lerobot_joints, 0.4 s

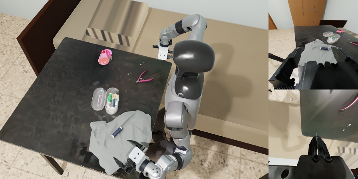R joints -31 -115 65 -12 13 -9 44, 141 -331 54, -1 -2 -100, 99 11 -1, 1. L joints 14 17 73 -37 -20 48 -83, 164 275 141, 89 -38 -26, -37 -92 9, 81. Camera 17 590 1054, 17 -55 -82, -95 -30 0
{"right_j1.pos": -31.4, "right_j2.pos": -114.8, "right_j3.pos": 65.0, "right_j4.pos": -12.4, "right_j5.pos": 13.5, "right_j6.pos": -8.7, "right_j7.pos": 43.7, "right_grip.pos": 1, "left_j1.pos": 13.9, "left_j2.pos": 17.2, "left_j3.pos": 72.8, "left_j4.pos": -37.4, "left_j5.pos": -19.5, "left_j6.pos": 47.6, "left_j7.pos": -82.9, "left_grip.pos": 100}

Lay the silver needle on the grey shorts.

{"right_j1.pos": -32.7, "right_j2.pos": -115.4, "right_j3.pos": 62.8, "right_j4.pos": -19.2, "right_j5.pos": 15.7, "right_j6.pos": -2.9, "right_j7.pos": 45.3, "right_grip.pos": 0, "left_j1.pos": 13.9, "left_j2.pos": 17.2, "left_j3.pos": 72.8, "left_j4.pos": -37.4, "left_j5.pos": -19.5, "left_j6.pos": 47.6, "left_j7.pos": -82.9, "left_grip.pos": 100}
